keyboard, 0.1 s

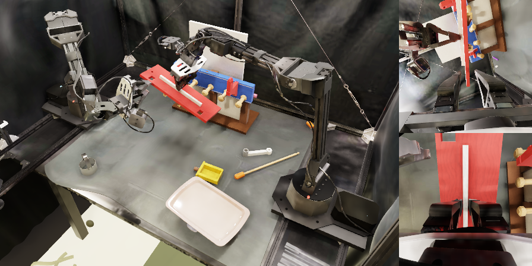R -66 605 889, -39 91 14, 54 10 84, 8. L -173 596 873, 63 16 76, -30 95 5, 30. Camera 855, 0 68 74, 100 0 0

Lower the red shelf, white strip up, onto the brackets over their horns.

R> r1 x8 L> d1 w2
